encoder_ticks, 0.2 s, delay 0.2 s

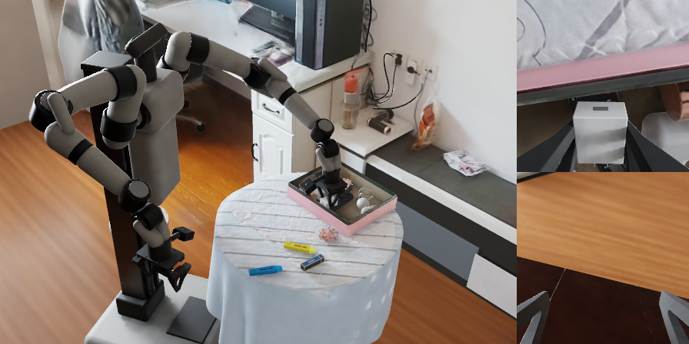R joints -75 102 -90 -109 3 8 -58, 247 -453 179, -1 0 -100, 98 -22 -1, 89. L joints -60 27 -71 -58 -22 -16 -63, 515 177 50, -1 0 -100, -77 64 1, 36. Camera 846 -1387 1249, -29 77 -56, 94 35 0
1194,3206,1026,809,2087,2134,1386,89,1365,2360,1238,1392,1800,1861,1335,36

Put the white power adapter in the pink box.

1194,3206,1026,809,2087,2134,1386,89,1378,2348,1244,1408,1782,1858,1352,26
